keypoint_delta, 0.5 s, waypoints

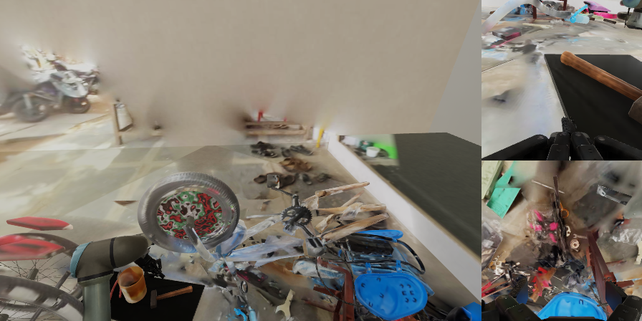R 426 769 298, 24 89 38, -83 -1 55, 88. L -447 1184 868, 80 46 -39, -40 -7 -91, 0. Camera 1201, 0 46 89, 100 0 0

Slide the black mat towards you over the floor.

L501501481495499489500500497
